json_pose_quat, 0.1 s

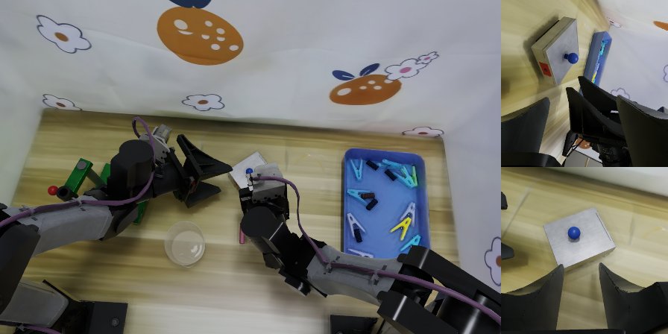R 276 -48 63, 89 25 -38, 28 -96 3, 41. L 288 37 95, 50 -77 -40, 25 -32 91, 78. Camera 8 -34 862, 37 1 -93, 5 -100 1
{"right": {"position": [0.276, -0.048, 0.063], "rotation": [0.065, -0.822, -0.127, -0.551], "gripper": 0.041}, "left": {"position": [0.288, 0.037, 0.095], "rotation": [0.526, 0.798, 0.255, 0.145], "gripper": 0.078}}

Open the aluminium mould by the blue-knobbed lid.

{"right": {"position": [0.289, -0.040, 0.068], "rotation": [0.069, -0.818, -0.114, -0.559], "gripper": 0.040}, "left": {"position": [0.291, 0.041, 0.106], "rotation": [0.533, 0.797, 0.243, 0.151]}}
